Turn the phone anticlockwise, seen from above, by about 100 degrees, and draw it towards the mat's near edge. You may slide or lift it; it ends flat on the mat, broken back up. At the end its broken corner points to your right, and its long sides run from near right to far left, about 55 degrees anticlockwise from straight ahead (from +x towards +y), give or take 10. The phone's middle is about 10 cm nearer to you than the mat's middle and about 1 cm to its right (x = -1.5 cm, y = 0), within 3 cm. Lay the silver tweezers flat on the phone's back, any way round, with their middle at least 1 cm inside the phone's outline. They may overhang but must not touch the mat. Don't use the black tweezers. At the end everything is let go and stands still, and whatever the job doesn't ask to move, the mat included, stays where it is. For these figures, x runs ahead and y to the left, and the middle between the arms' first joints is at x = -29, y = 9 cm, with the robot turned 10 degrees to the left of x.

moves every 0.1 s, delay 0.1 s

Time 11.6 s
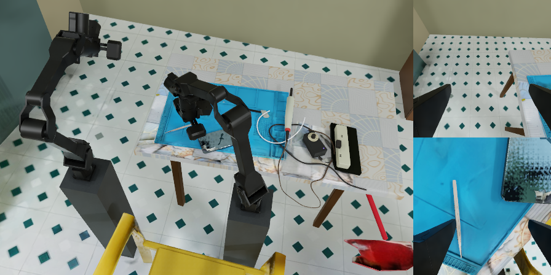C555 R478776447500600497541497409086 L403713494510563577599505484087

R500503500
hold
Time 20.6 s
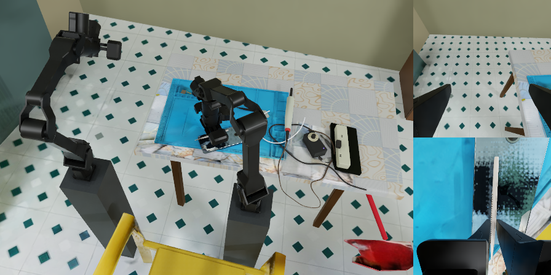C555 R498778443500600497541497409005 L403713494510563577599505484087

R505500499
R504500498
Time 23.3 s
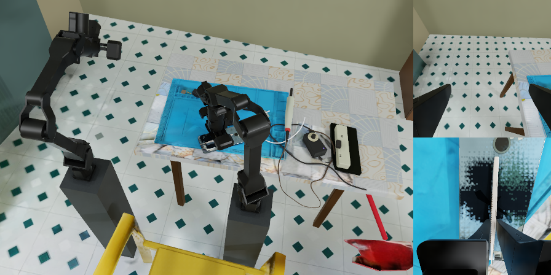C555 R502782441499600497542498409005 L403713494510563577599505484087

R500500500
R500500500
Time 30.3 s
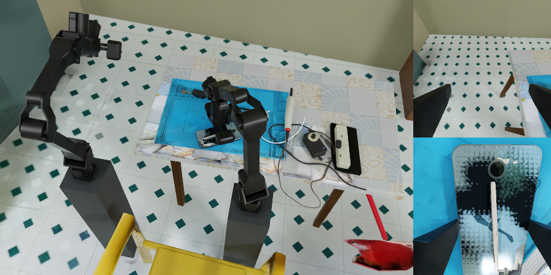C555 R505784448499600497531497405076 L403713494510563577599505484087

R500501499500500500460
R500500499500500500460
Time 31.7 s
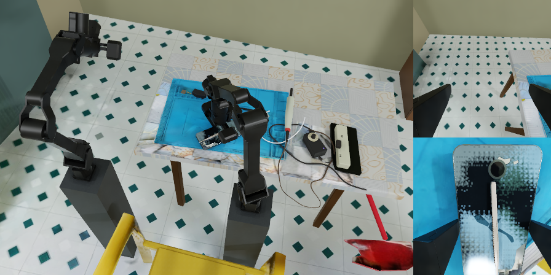C555 R505782447500600496553497415076 L403713494510563577599505484087

R499499501500479500490
R499498501500479500490
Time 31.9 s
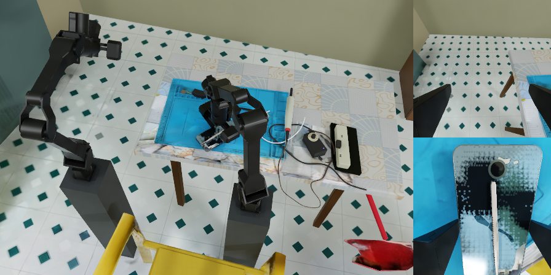C555 R505782447500600496565497424076 L403713494510563577599505484087

R499498502501480501490
R499499501501480501490
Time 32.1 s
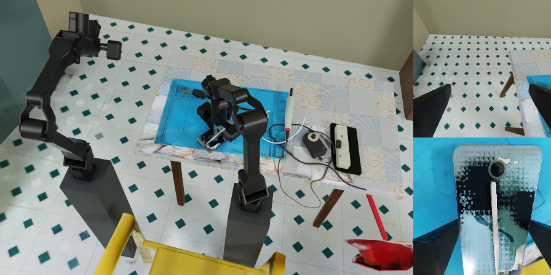C555 R506782447500600495575497434076 L403713494510563577599505484087

R499499500501479500490
R499499501501479500490
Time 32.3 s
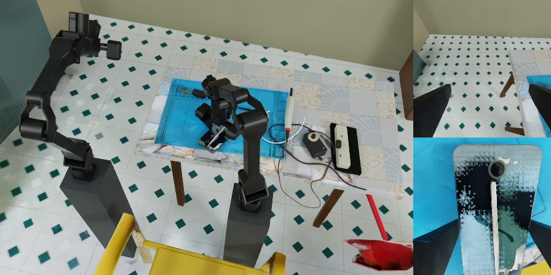C555 R506782447500600495583497445076 L403713494510563577599505484087

R500499501500479500490
R500499501500480500490
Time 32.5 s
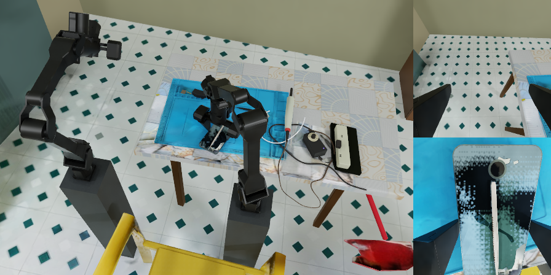C555 R506782446501600495591498458076 L403713494510563577599505484087

R499499502501480501490
R499499501501479500490
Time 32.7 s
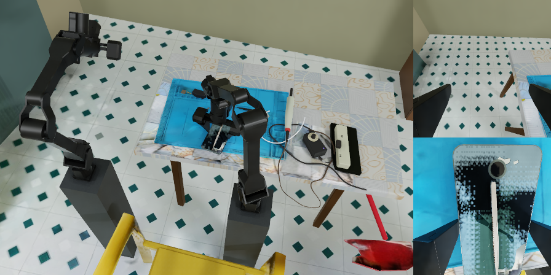C555 R507782447501600495596498470076 L403713494510563577599505484087

R499499501501479500490
R499499501501479500490
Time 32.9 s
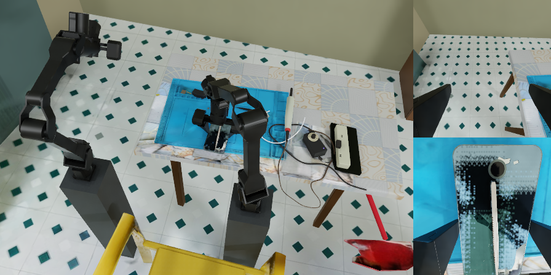C555 R507782447501600495599498485076 L403713494510563577599505484087

R499499501500480500490
R499499501500480500490
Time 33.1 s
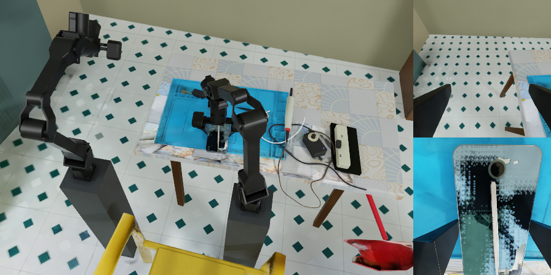C555 R507782447501600495600499499076 L403713494510563577599505484087

R499499502500479501490
R499498502501479501490
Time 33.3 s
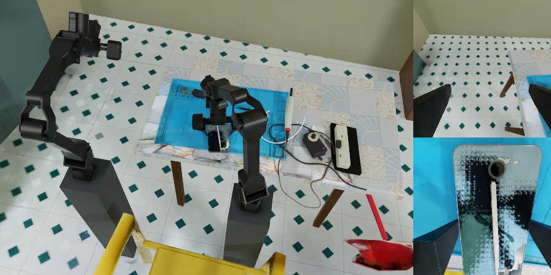C555 R507782447502600495599499514076 L403713494510563577599505484087

R499498501501480500490
R499499501501480500490
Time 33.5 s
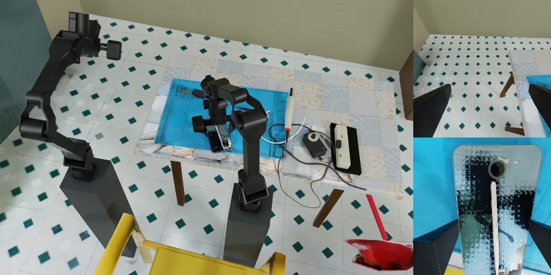C555 R507782447502600495596500528076 L403713494510563577599505484087

R499499501501479500490
R499500501501481500490
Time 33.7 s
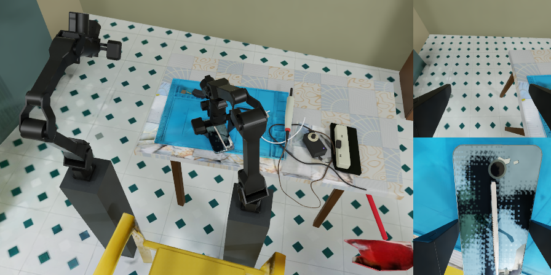C555 R507782447502600495591500541076 L403713494510563577599505484087

R499500501501483500490
R499501502501488501490
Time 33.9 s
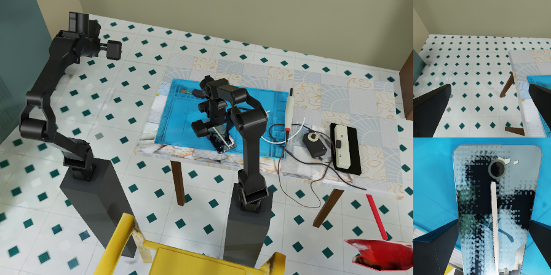C555 R507783447502600496586500552076 L403713494510563577599505484087

R500502501500491501490
R500502501500495500490
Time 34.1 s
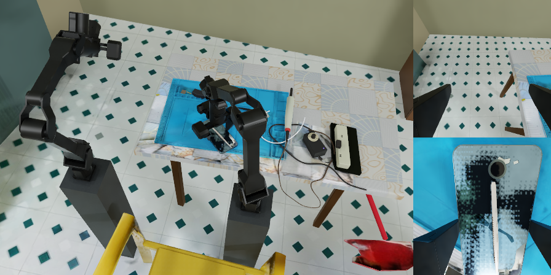C555 R508783448502600496582501558076 L403713494510563577599505484087

R500503501
R500503501
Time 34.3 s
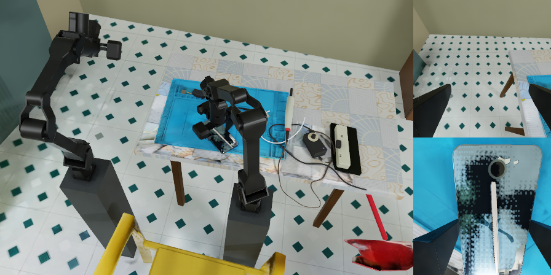C555 R508783448503600496581500559076 L403713494510563577599505484087

R500503500
R499501501
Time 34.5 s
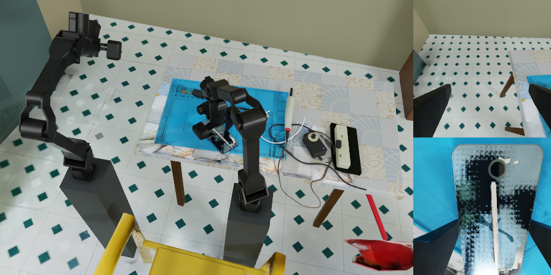C555 R508784448503600496581500559076 L403713494510563577599505484087

hold
hold
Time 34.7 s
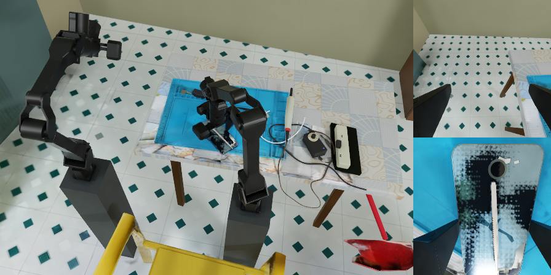C555 R508784448503600496581500559076 L403713494510563577599505484087

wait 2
R500500500500500500514
R501500500500500500511
